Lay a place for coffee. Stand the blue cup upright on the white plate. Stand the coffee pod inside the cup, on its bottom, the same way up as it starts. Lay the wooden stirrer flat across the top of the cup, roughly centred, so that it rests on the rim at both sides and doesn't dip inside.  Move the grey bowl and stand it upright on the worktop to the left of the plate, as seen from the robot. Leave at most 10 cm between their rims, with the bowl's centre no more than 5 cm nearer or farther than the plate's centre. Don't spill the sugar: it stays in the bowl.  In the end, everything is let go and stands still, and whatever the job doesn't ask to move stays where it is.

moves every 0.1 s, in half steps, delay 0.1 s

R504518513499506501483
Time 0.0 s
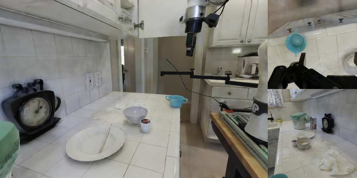C515 R573503418494600501451498413087e675426350

R505536526497510503483
R511568550493520504469
R515594570491528505479
R519616586488534505466
R521628594487536507472
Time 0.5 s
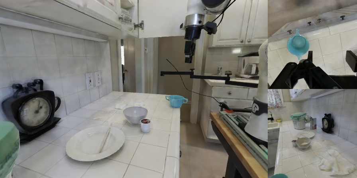C515 R574512424491600498444493417059e671424352

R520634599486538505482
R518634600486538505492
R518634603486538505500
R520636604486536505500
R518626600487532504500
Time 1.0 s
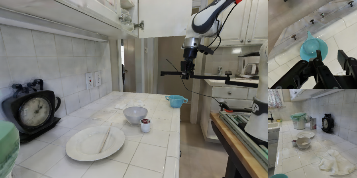C515 R578536440484598492426482435035e656417364

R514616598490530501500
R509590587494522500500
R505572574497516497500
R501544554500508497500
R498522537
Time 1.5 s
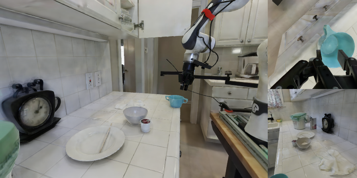C515 R582555452479597487416476451036e636415379

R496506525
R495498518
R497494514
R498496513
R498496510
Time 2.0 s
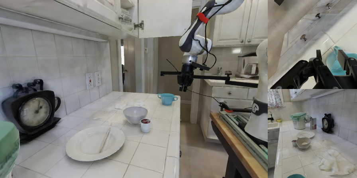C515 R582557455480597488416477451036e630416381

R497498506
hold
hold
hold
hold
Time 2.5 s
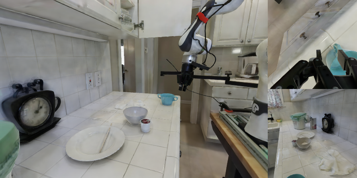C515 R581556456480597488416477451036e630416382

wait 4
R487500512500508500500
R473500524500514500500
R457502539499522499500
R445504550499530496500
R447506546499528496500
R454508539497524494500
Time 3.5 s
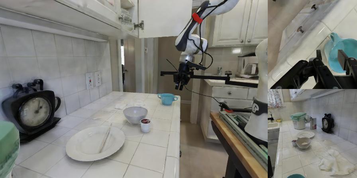C515 R575555461477597491412475460036e625417383

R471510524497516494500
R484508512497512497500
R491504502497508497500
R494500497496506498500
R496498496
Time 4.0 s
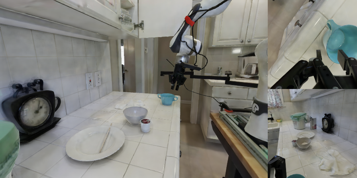C515 R571557466478597493409477466036e617419385

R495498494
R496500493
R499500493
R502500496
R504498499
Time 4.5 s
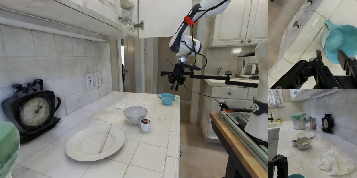C515 R570557465478597493408477468036e617419385

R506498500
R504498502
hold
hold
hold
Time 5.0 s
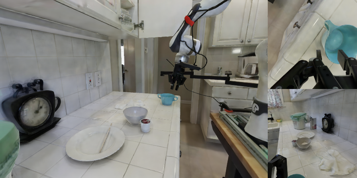C515 R571557465478597492408476469036e617419385

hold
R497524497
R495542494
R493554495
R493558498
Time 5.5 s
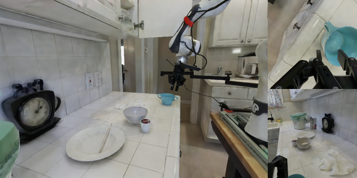C515 R570559464478597491408476469036e616419386

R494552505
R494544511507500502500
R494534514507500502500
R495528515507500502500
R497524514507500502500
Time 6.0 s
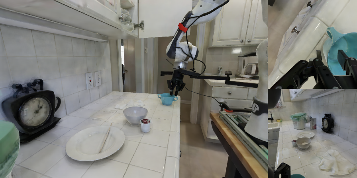C515 R569567462479597489408477469036e609422389

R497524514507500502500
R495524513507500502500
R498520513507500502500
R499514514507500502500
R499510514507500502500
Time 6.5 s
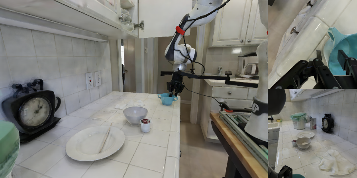C515 R568570462479597489408477469036e606424390

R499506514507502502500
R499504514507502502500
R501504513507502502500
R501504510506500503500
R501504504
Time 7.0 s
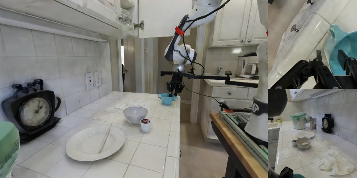C515 R568570463478597491408477469036e605424390

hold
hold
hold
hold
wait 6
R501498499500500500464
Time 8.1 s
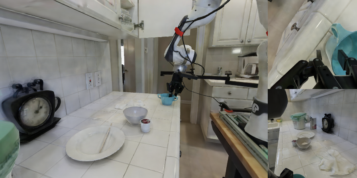C515 R568571464478597492408477468036e604425391

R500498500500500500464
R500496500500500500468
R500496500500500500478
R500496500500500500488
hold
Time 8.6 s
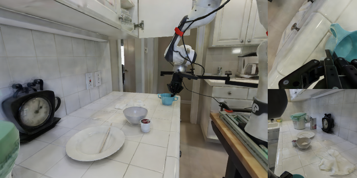C515 R568571464478597492408477468004e604424390

hold
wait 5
R501476499
R501456499
R493428490
R484406477
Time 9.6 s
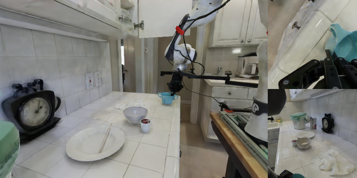C515 R568568465479598493408478467004e607423389

R462406450
R447414427496502504496
R428432401494502503496
R417446386493502501496
R408462376493502501496
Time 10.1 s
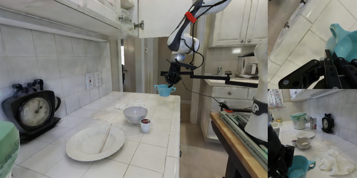C515 R560553457478597494408478467004e620417382

R402474373
R401486374
R400494380
R400500382
R400504385
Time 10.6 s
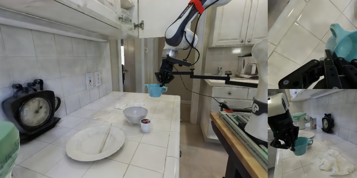C515 R540548434477597492409476467004e626415377

R400506388
R399510389
R397512391
R391516393500504494496
R386518396500504494496
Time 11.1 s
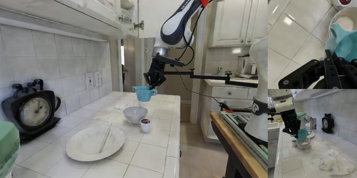C515 R522546410476597491409474467004e622415373

R381522397500504494496
R380524399502504493496
R378526397502504493496
R377528396503504494496
R376530394502504496496
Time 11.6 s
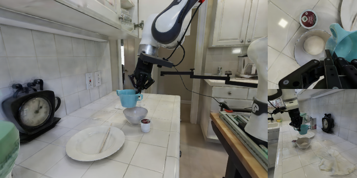C515 R503545389476597492409474467004e612417369

R374536393500502494496
R374542393500502494496
R381554400502502493496
R391562405502504493496
R407576422500504492496
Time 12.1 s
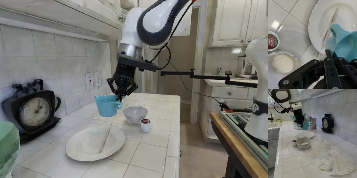C515 R483546368475596492409474467004e599422364

R421586434500502492496
R440588458502502493496
R457588474500502494496
R470568485
R478550491
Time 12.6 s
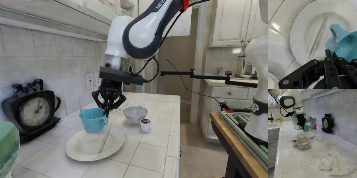C515 R474556359476597492409475467004e587430360

R483534491
R486524491
R488524490
R489526491499504496496
R492524491
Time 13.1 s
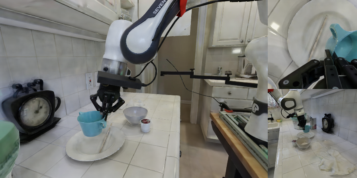C515 R472558358476597493409475467004e584432359

R493520493
R496512493
R499504496
R503496497
R504494499
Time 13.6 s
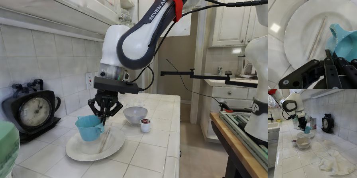C515 R470562357478597493408476468004e581434359

R506494500
R507494502
R507496502
R506496503
R506496503
R506496503
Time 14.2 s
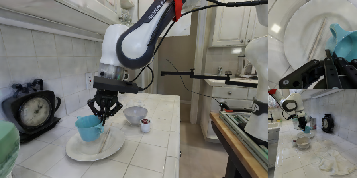C515 R470562357478597493408477468004e581434359

R506496500
R506496500
R506498500
R506498500
R506500500
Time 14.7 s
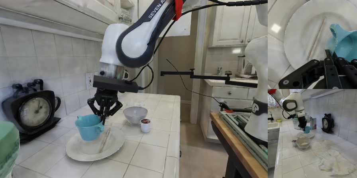C515 R470561357478597493408477468004e582434359

R506500500
hold
hold
hold
hold
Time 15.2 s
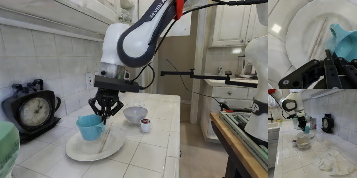C515 R471561357479597493408477468004e582433359

hold
R496514504
R497524506
R495532507
R491532508
R486534508
R484534506
R481534506
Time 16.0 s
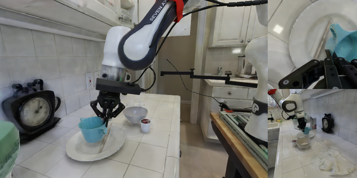C515 R473564358480598493407479469004e581434359

R483534505
R481534503
R481530503
R480524502
R480518502
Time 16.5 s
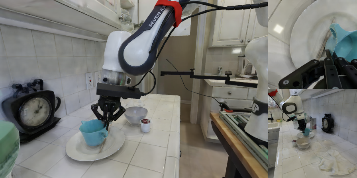C515 R473567358480598493407479469004e580435358

R480514502
R479514501
R479514501
R482514501
R484512501
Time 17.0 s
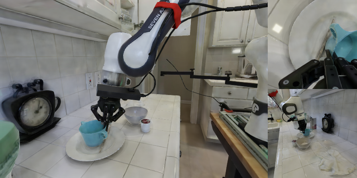C515 R472568358479597493408478469004e579436358

R489508500
R493502498
R496498498
hold
hold
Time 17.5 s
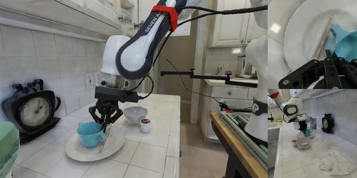C515 R470570358478597493408477468004e577438359

R503498500
R503498500
R503498500
R503498500
R503498500
R503498500
R503498500
R503498500499500499526
R503498500499500499526
R503498500500500500523
R506498500500500500514
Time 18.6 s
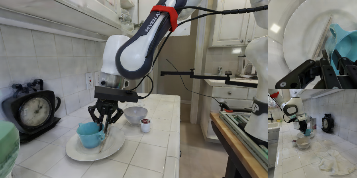C515 R470569358478597493408477468021e577438359

R506498500
R506498500
R506498500
R506498500
R506500500
R506500500
R506500500
R504500499
R508478500
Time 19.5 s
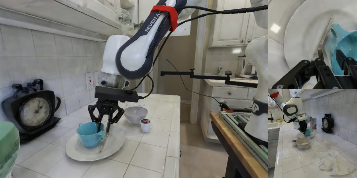C515 R471569358478597493408477468030e578437359

R510458502
R520446506500500497500
R529442511
R551452523505500490500
R569464534505500487500
